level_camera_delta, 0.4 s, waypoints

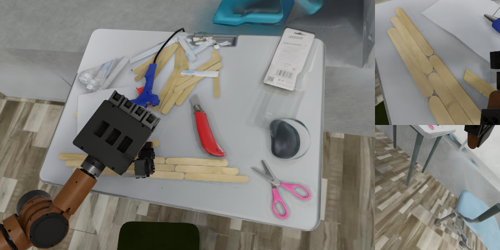R 290 609 -166, 18 61 77, -97 -1 24, 150, tips -94 -46 167, -184 -207 116, -160 -231 111, -38 -91 42, -19 -109 35. L -262 715 287, -8 98 18, -1 -18 98, 11, tips -97 84 139, -80 91 138, -55 105 135, -37 91 43, -18 109 35. Camera 727, -20 90 39, 98 22 0

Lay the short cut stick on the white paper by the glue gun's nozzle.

Rt500500500m500500500r500500500l500500500 L500503500500500500499t500500500m500500500r500500500l500500499
